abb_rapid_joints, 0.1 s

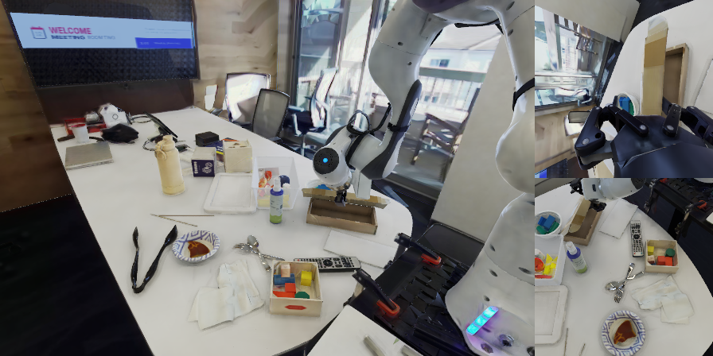R joints -26 37 10 -129 -113 130 57, 494 -264 153, 23 -76 -61, -36 52 -78, 87. Camera 36 527 642, 67 -59 -46, -65 -76 2
MoveAbsJ [-26.4,37.2,10.2,-128.7,-112.9,129.7,56.8], vmax, fine, tool0;
g_MoveTo 87.4;

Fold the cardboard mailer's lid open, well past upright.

MoveAbsJ [-29.8,33.4,9.2,-126.0,-108.1,135.8,46.6], vmax, fine, tool0;
